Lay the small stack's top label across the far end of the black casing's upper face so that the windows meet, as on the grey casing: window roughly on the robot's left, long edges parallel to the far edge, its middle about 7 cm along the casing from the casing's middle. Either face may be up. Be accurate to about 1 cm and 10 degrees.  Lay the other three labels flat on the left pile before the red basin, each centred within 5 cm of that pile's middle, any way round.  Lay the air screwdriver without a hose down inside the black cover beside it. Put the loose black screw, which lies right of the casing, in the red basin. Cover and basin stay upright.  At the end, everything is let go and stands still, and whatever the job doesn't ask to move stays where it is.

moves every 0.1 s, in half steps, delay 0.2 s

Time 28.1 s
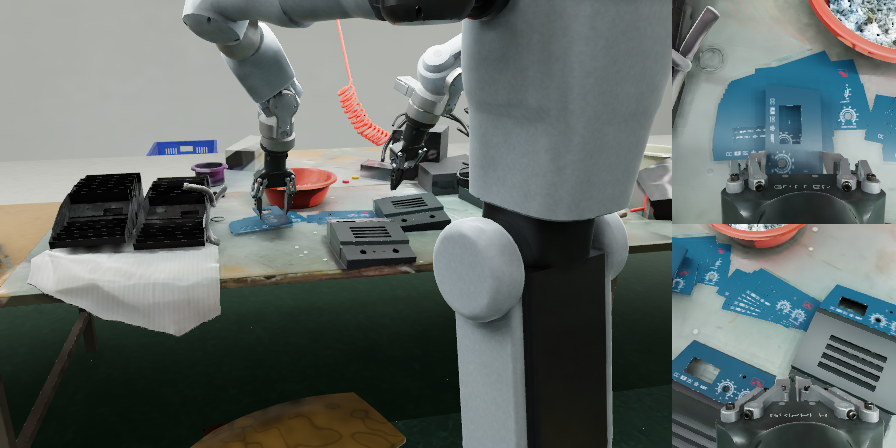C519 R534589571475591533579499561007e632473559 L466606572489596527592500538061e461490473

R456500541507498505500e484526504 L482510534e550478553
R449500548507498507500 L477508545
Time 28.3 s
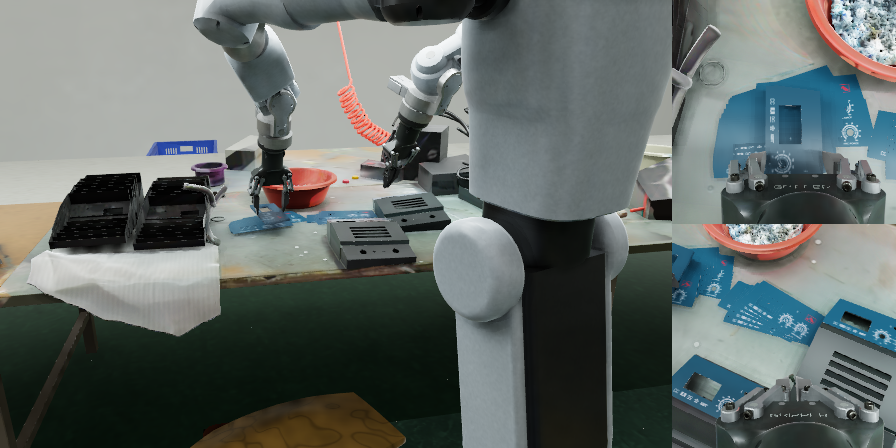C519 R530589575474590535578499562007e629474559 L464607576489596527592500539061e465490477

R467502530 L471502528
R469502532504498504500 L473508509e524498519
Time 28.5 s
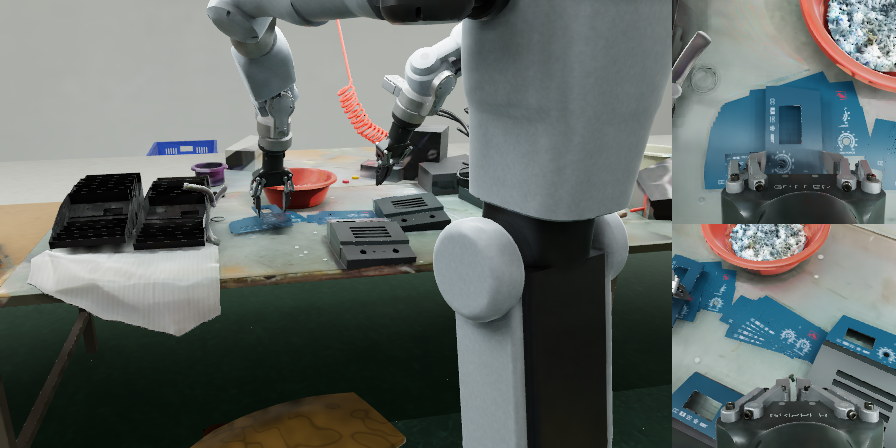C519 R525588580472589537578499563007e628476559 L465608580490596527592499539061e470488482

R454500540506496503500 L486518502e518506514
R447498550507498505500 L494524503
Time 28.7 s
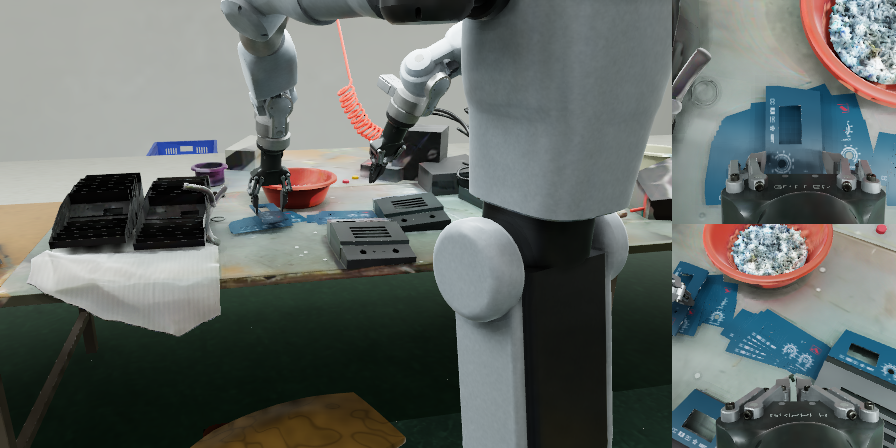C519 R522588583470587538578499563007e626477559 L462609582489596527592500539061e474488486

R465500532e484522502 L496518498
R472502534504500504500e486526502 L493512495
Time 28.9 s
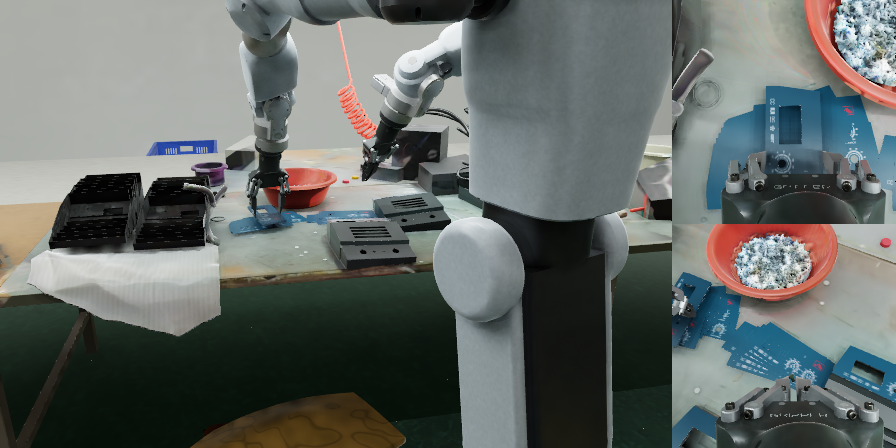C519 R517588588468586540577499564007e623478560 L462610583489596527592500539061e476488487

R458502541505498505500 L496506498
R447500550507498505500 L498508496
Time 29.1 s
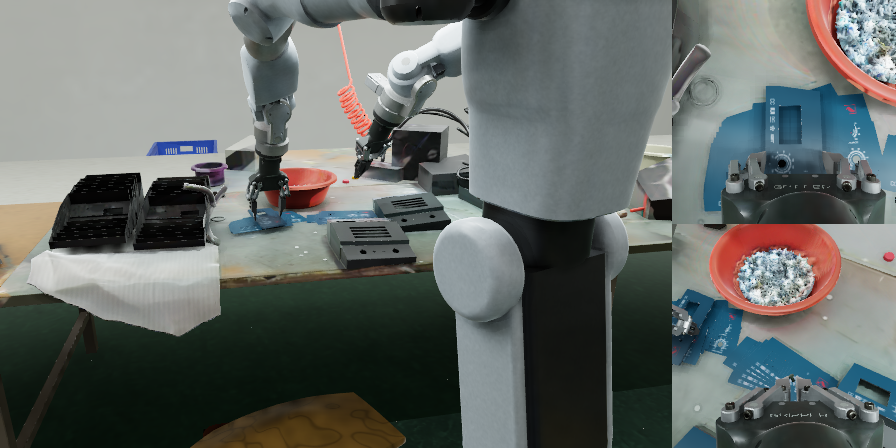C519 R513587591466585541576499564007e621480560 L462612583489596527592500539061e476489487

R467502532 L500508496
R467502530504498504500 L498506496498502500514
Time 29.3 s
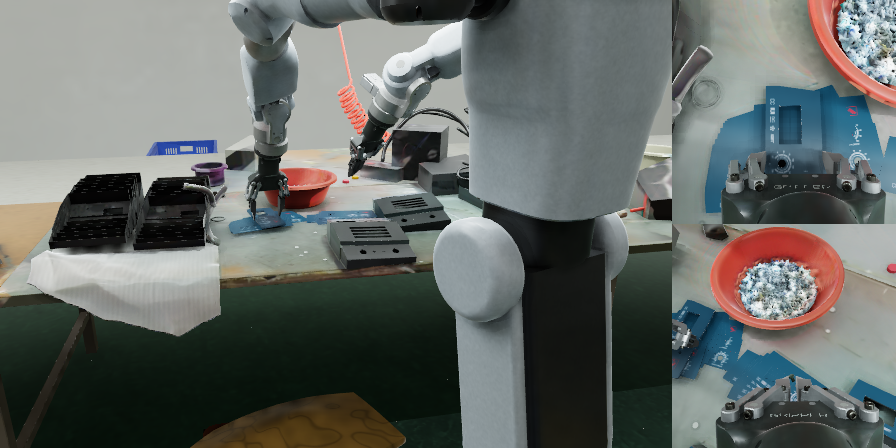C519 R509587596464583543576499565007e618481560 L461612583488596527592500539061e476490487

R456502541507496505500 L498506496498502500512
R449500550507498505500e467534496 L498504496498500500508
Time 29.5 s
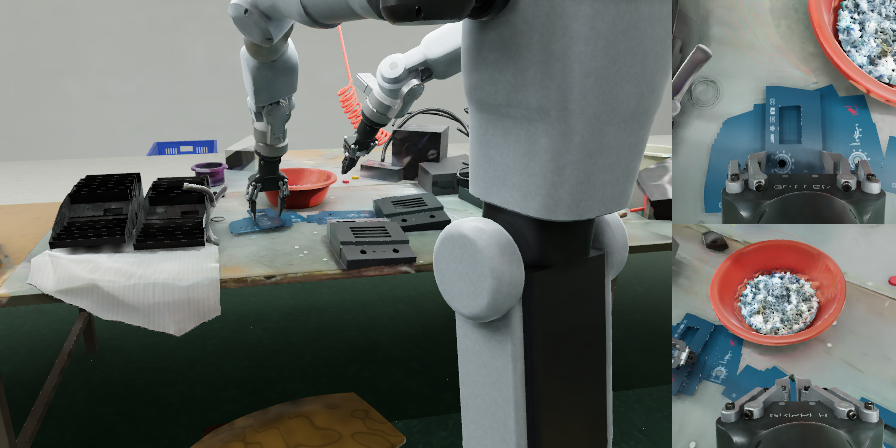C519 R505586599463582544576499566007e615482559 L461612583489596527592500539062e476490487

R469502532e482528498 L498506496
R469510530502500504500 Le496504496
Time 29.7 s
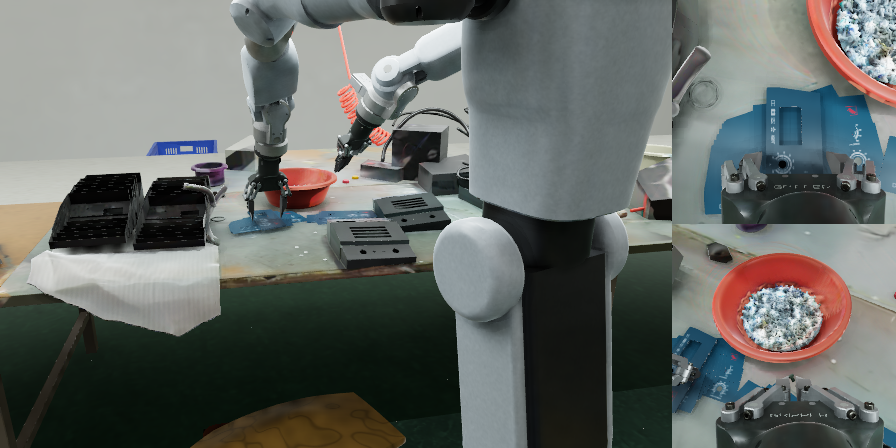C519 R500586604460579546574499567007e612484559 L461612583489596526592500539071e477490488

R456514539507498505500 L498498500e491504493
R455516546507500505500 L500498500e491504493
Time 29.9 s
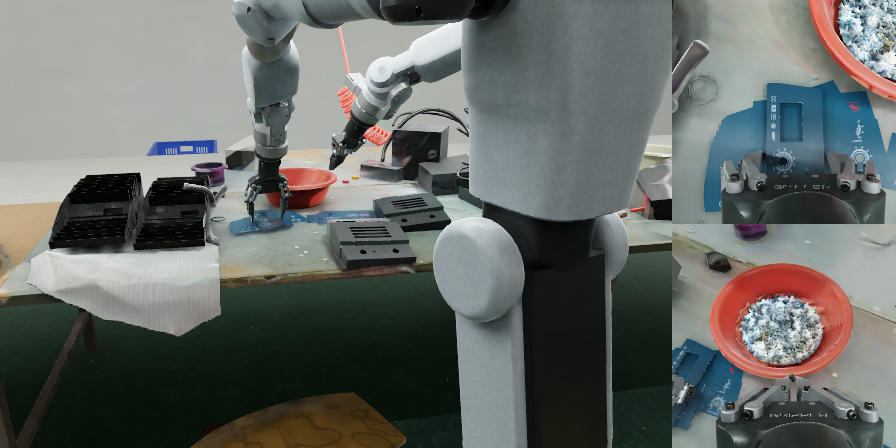C519 R497586607459578547574499567007e610487559 L461613582489596526592500539072e477490488

R459528545 L503474490
R461540545504500502500e454556481 L506444483e460454470
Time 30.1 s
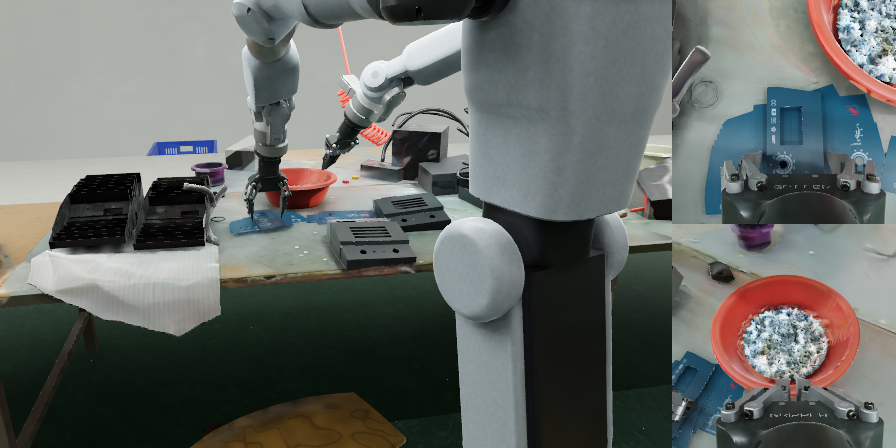C519 R491587612457576548574499568007e606489558 L461612583488596526592500539072e477489488

R472538535e464554482 L507440489e460460468
R481546524 L516450486
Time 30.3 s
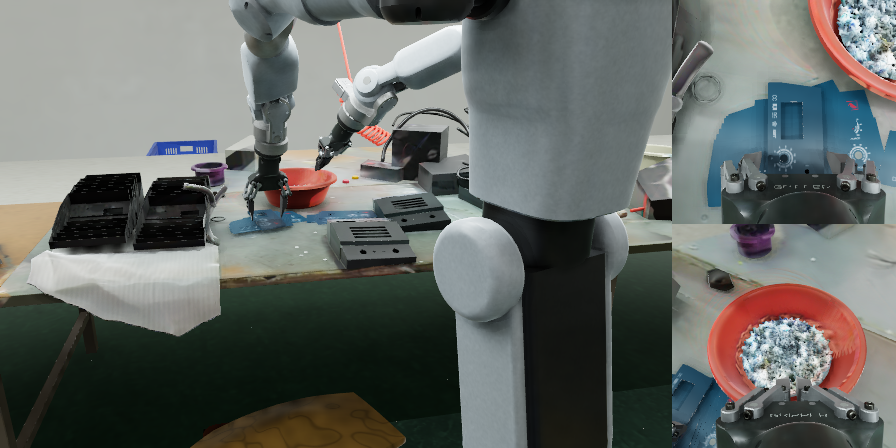C519 R487589616456575549573499568007e601493556 L461609581488596526592501539072e475487487

R480542522 L518452482
R484542518 L511450487
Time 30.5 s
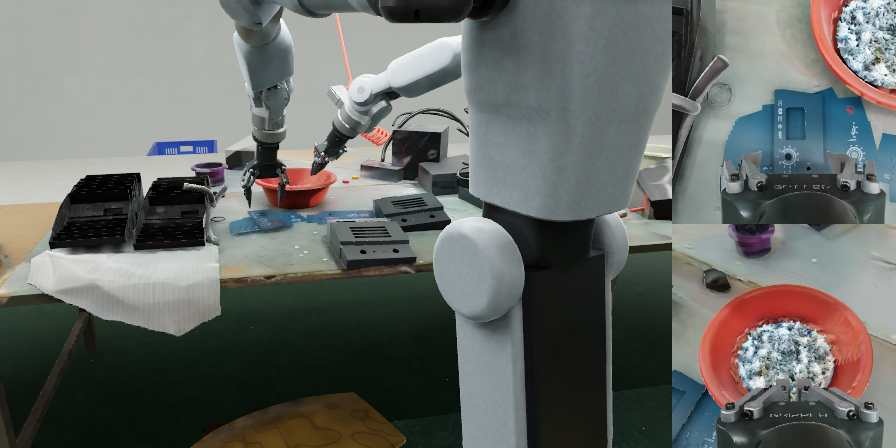C519 R484593619455574550573499568007e597498555 L461603580488596526592501539072e472482484

R491534513 L507466491
R493528513 L507486495
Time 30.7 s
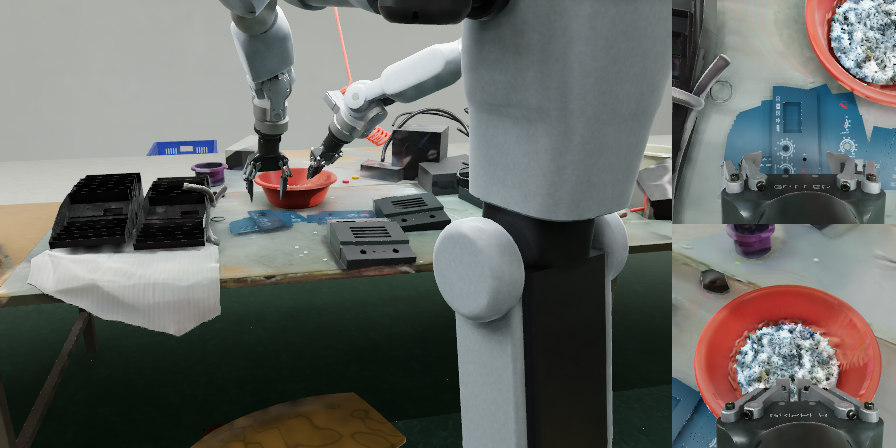C519 R482596622455574550573499568007e593501553 L462598579488596526592501539072e470478482

R493526511e482532484 L504498498
R495526509e484530484
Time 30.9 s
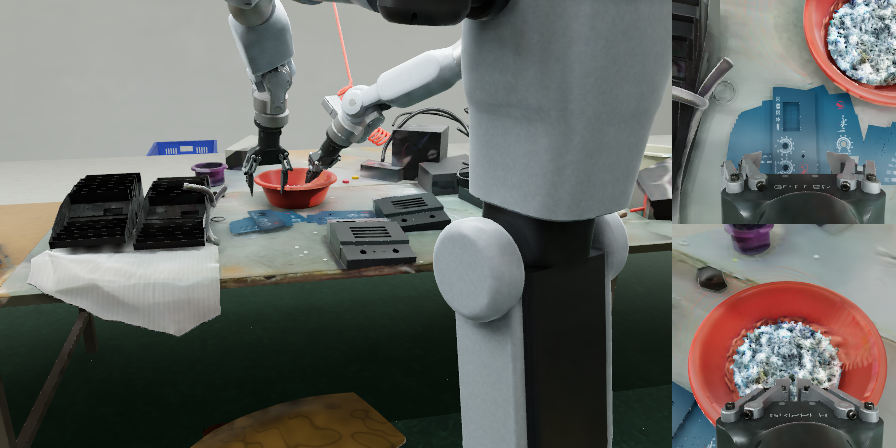C519 R481599623455574550574499568007e590503551 L463595578489596526592501539072e469476481

R494522503
R494516503
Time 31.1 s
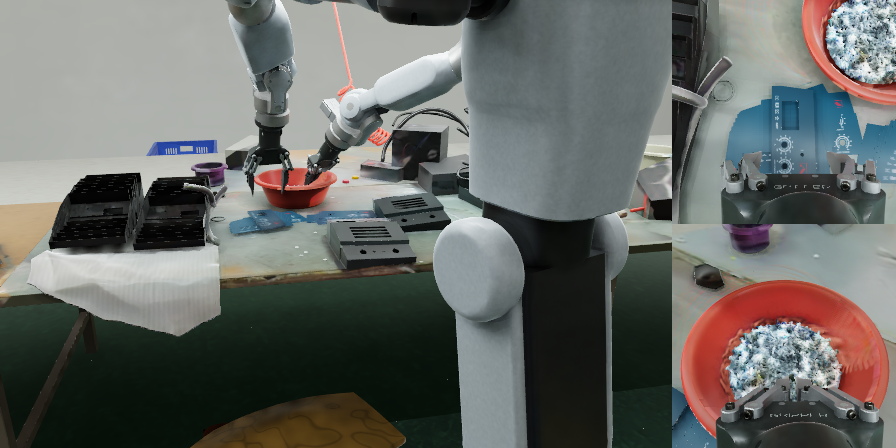C519 R480601624456574550573498568007e588506549 L463595578489596526592501539072e469476480

R494516503
R494520503
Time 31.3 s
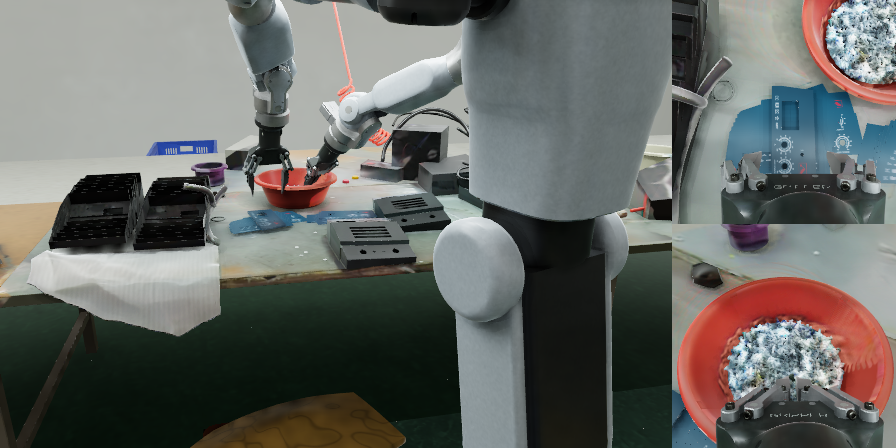C519 R479603625455574550574499567007e587508548 L463595578489596526592501539072e469476480

R496520504
R498514502
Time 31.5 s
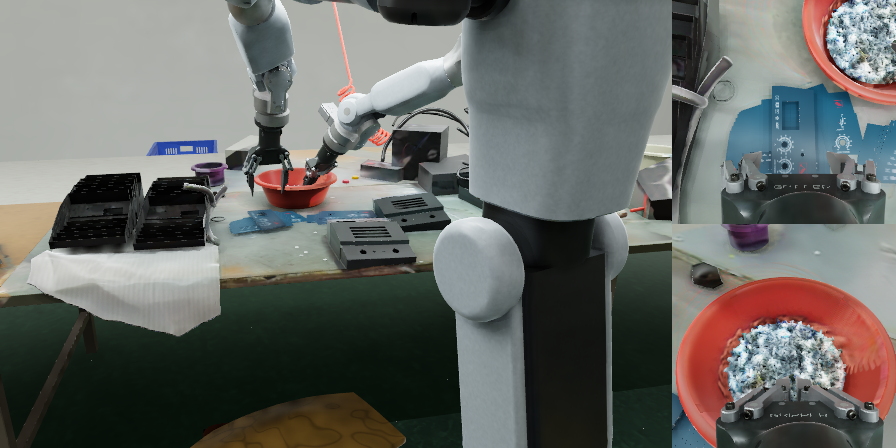C519 R478604626455574550574499568007e585509547 L463595578489596526592500539072e469476480

R502508500
R500506498
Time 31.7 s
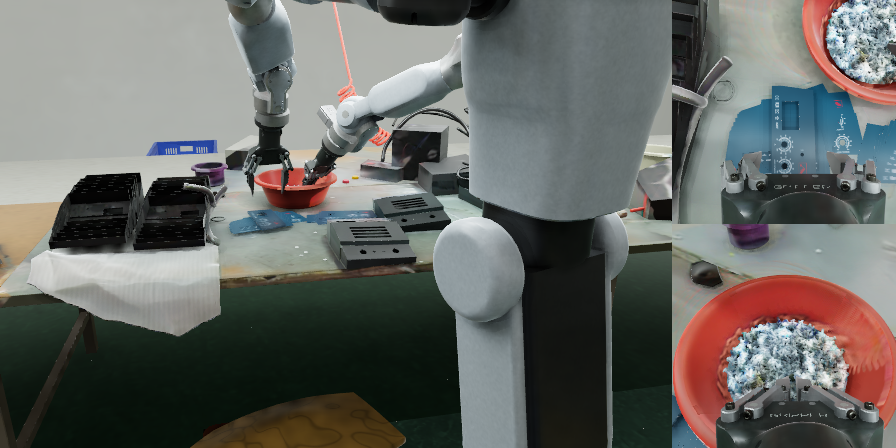C519 R478605626455574550574499567007e583510546 L463595578489596526592500539072e468476480

R500506496
R502506496
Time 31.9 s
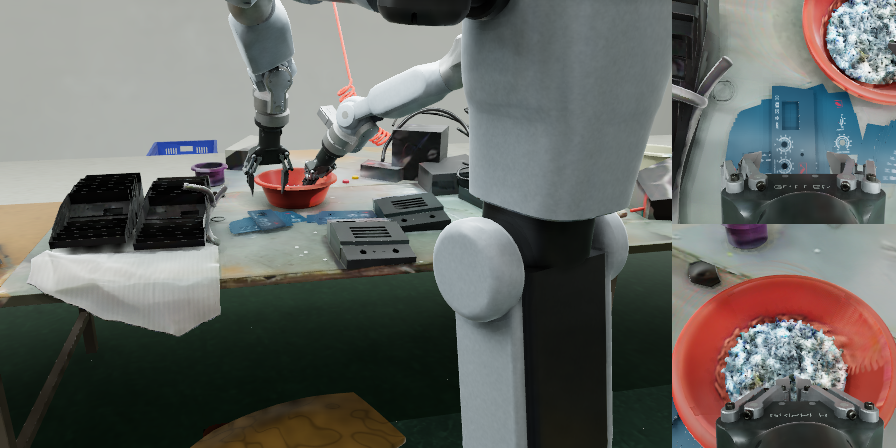C519 R478605626455574550574499567007e583510545 L463595578489596526592500539072e468476480

R502506496
R502504498
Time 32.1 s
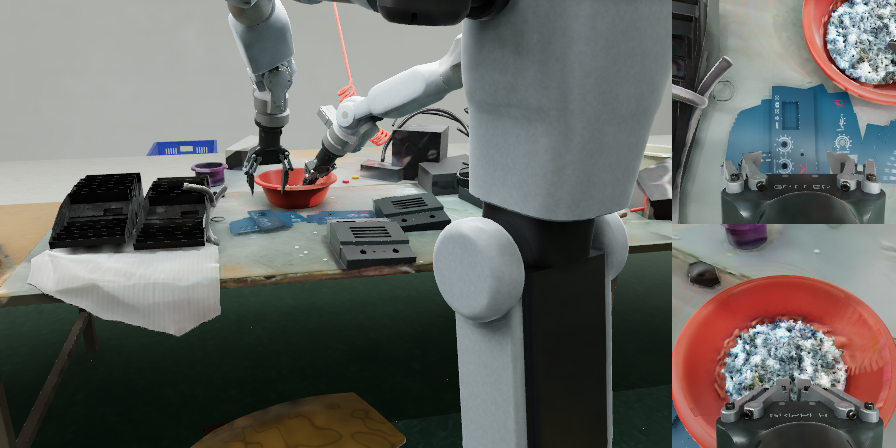C519 R478605626455574550574499567007e583510545 L463595578489596526592500539072e468476480

hold
R500502500500500500505
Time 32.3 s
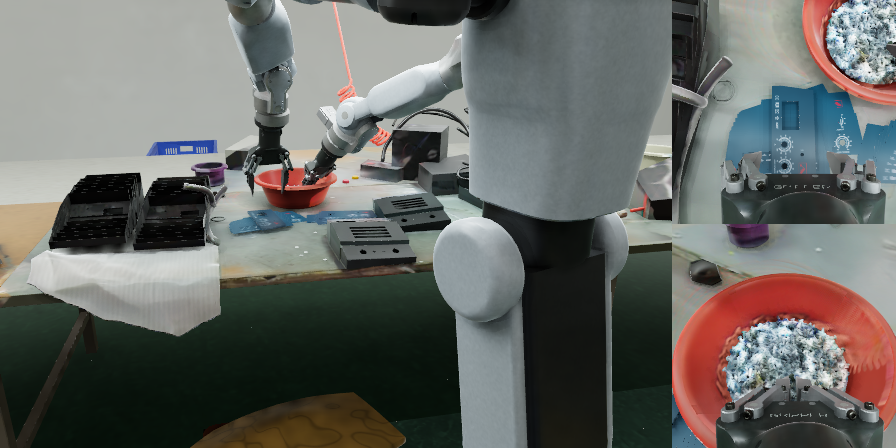C519 R478605626455574550574499568007e583510545 L463595578489596526592500539072e468476480

hold
hold
hold
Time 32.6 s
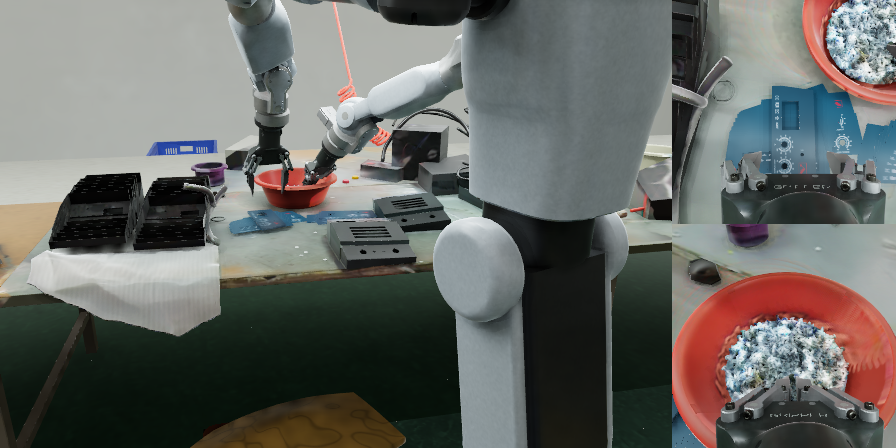C519 R478606626456574550574499567007e583510545 L463595578489596526592500539072e468476480

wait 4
R500500500500500500514
R500500500500500500510
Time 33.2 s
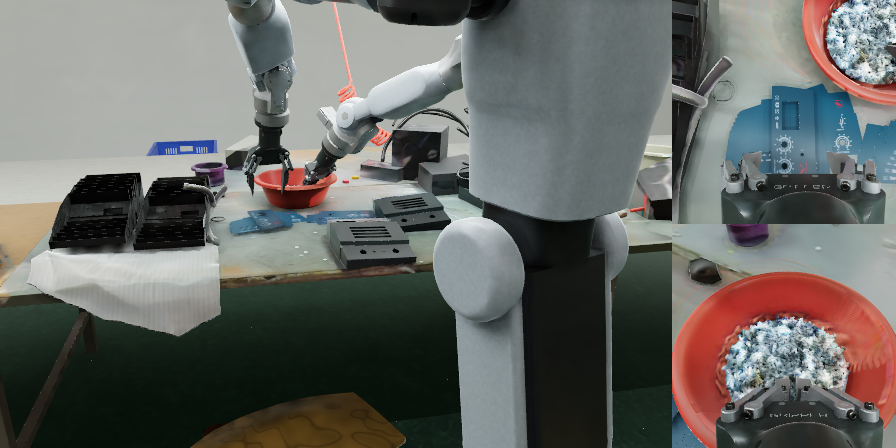C519 R478606626456574550574499568007e583510545 L463595578489596526592500539072e468476480

R500500500500500500506
hold
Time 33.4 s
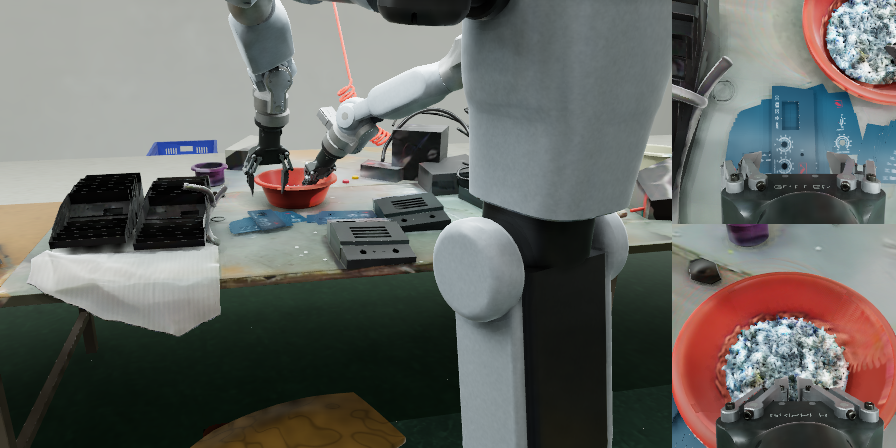C519 R478606626456574550574499568013e583510545 L463595578489596526592500539072e468476480

hold
hold
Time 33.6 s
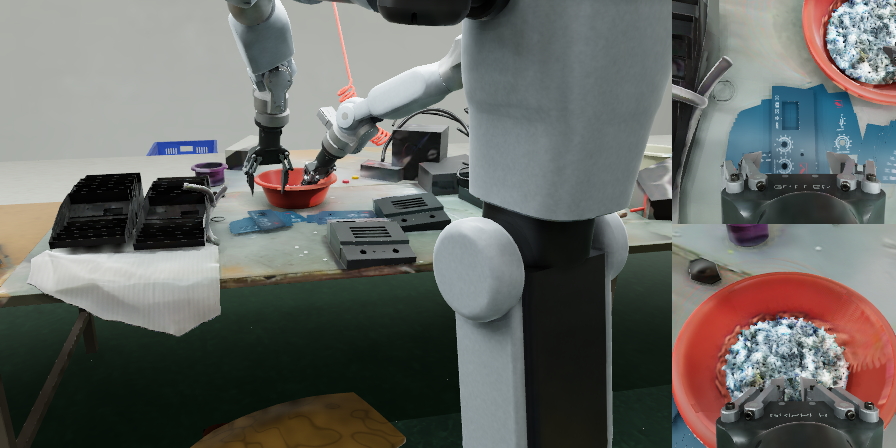C519 R478606626456574550574499568017e583510545 L463595578489596526592500539072e468476480

R511474491
R520446480
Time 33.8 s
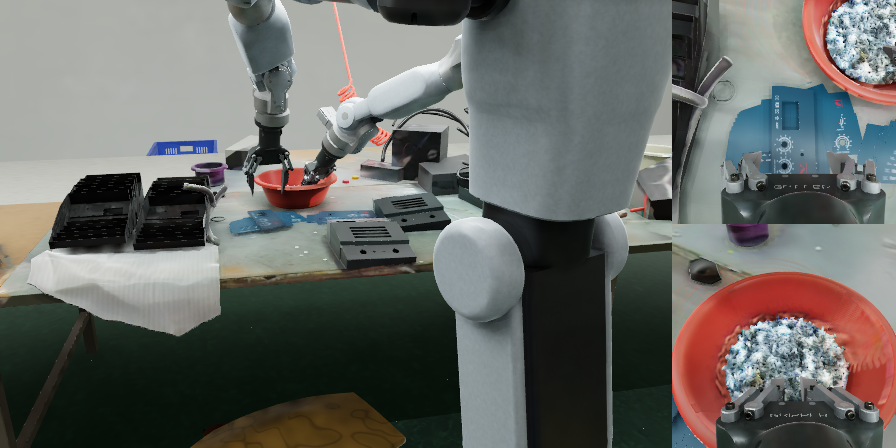C519 R478606626456574550574499568017e583510545 L463595578489596526592500539072e468476480

R523418473
R522408463
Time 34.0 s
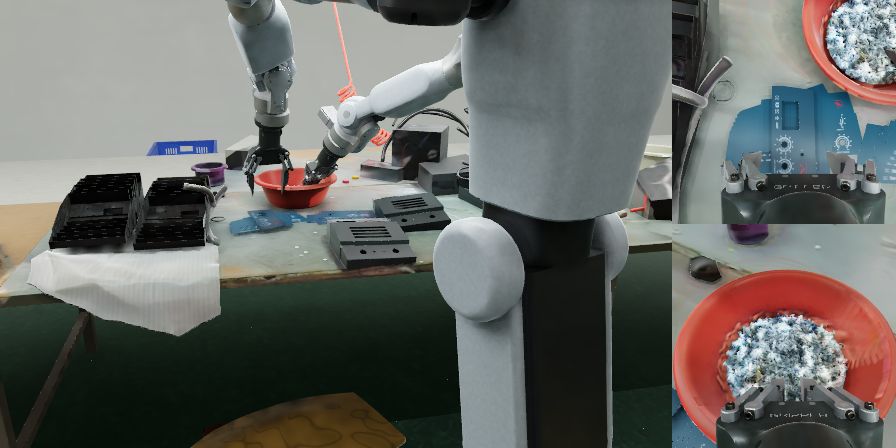C519 R480604625456575550574498567017e587508548 L463595578489596526592500539072e468476480

R520416461e572464532
R518426468e563474523
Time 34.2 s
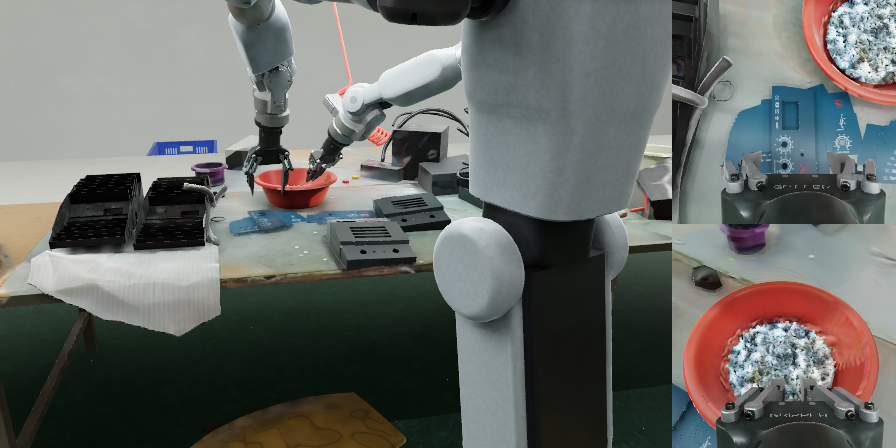C519 R483595622457575551574498567017e594502553 L463595578489596526592500539072e468476480

R508460479
R499482494
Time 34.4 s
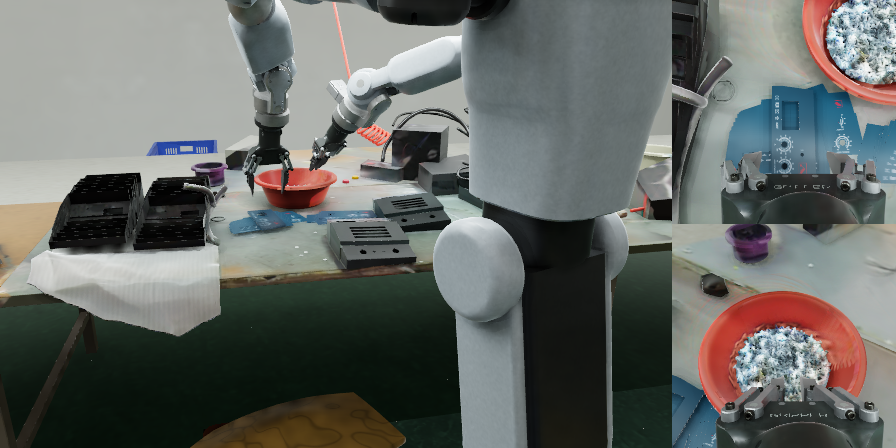C519 R486588619456575550574498567017e601499556 L463595578489596526592500539072e468476480

hold
hold
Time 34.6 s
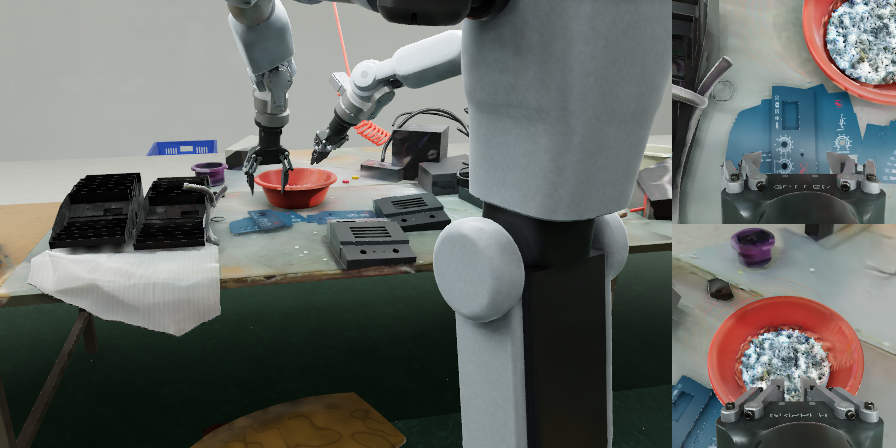C519 R486584617455574550573499568017e604497556 L463595578489596526592500539072e468476480

hold
hold
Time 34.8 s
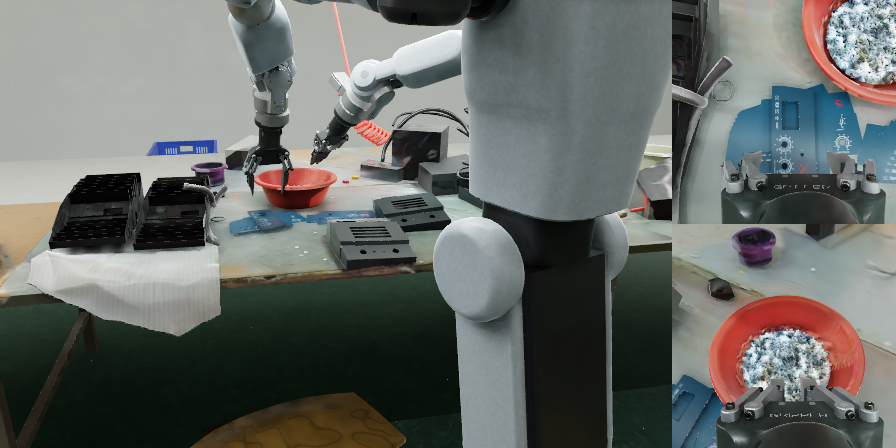C519 R486584617455574550573499568017e604497556 L463595578489596526592500539072e468476480

hold
hold
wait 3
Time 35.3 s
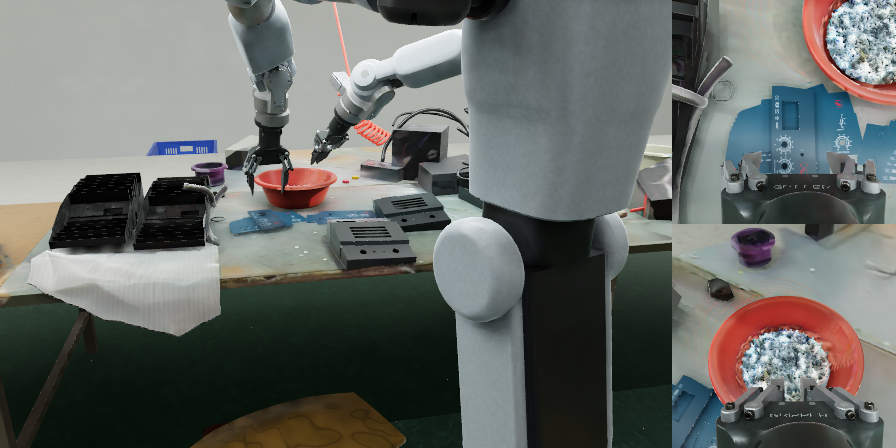C519 R486584617456574550574499568017e604497557 L463595578489596526592500539072e468476480

hold
hold
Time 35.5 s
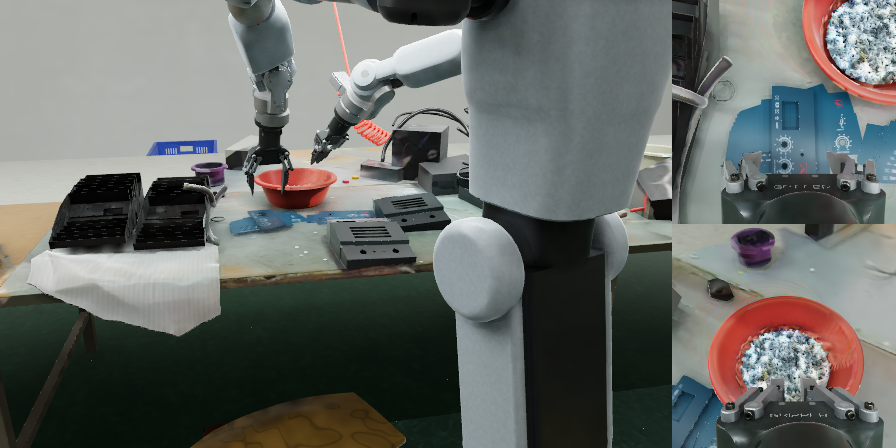C519 R486584617456574550574499568017e604497557 L463595578489596526592500539072e468476480

hold
hold
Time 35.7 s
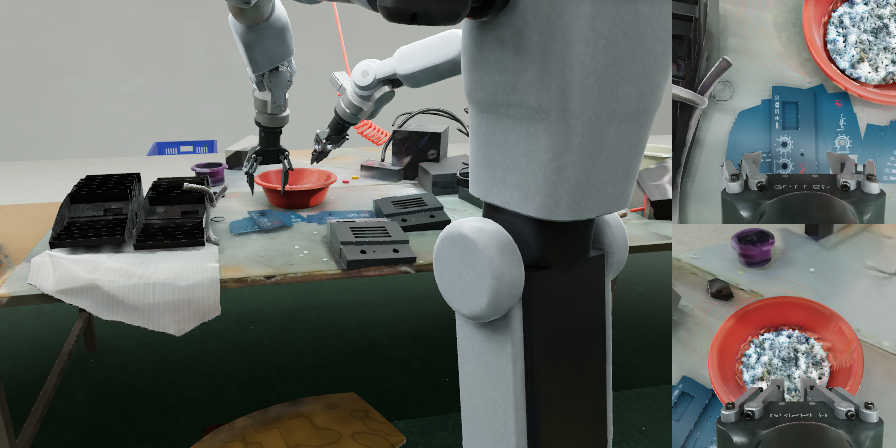C519 R486584617456574550574499568017e604497557 L463595578489596526592500539072e468476480

hold
hold
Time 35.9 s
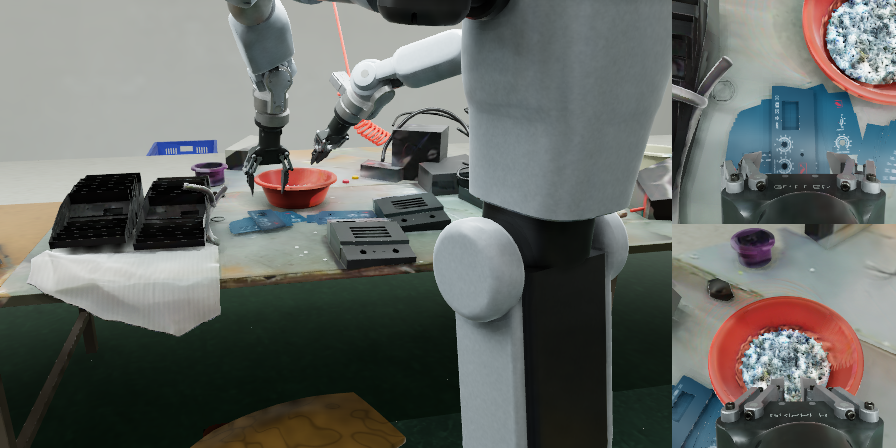C519 R486584617456574550574499568017e604497557 L463595578489596526592500539072e468476480

hold
hold
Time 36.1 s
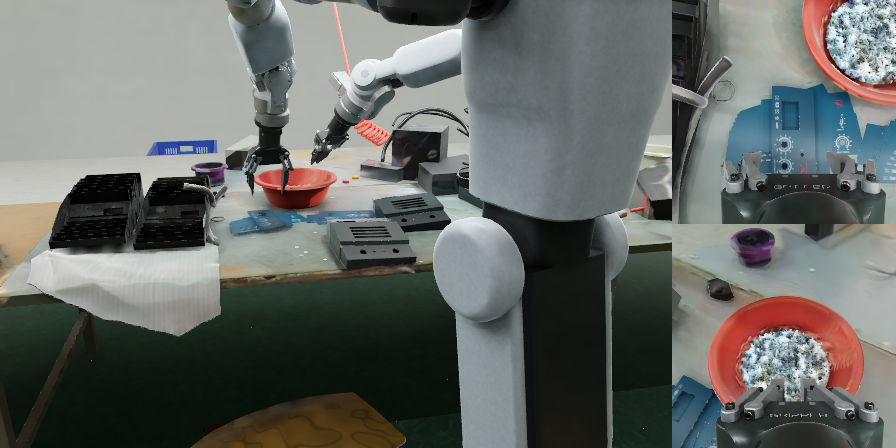C519 R486584617456574550574499568017e604497557 L463595578489596526592500539072e468476480

hold
hold
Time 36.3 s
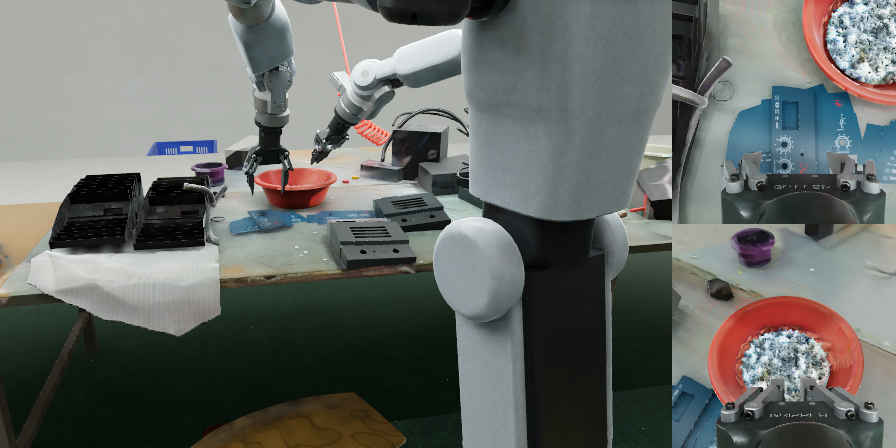C519 R486584617456574550574499568017e604497557 L463595578489596526592500539072e468476480

done
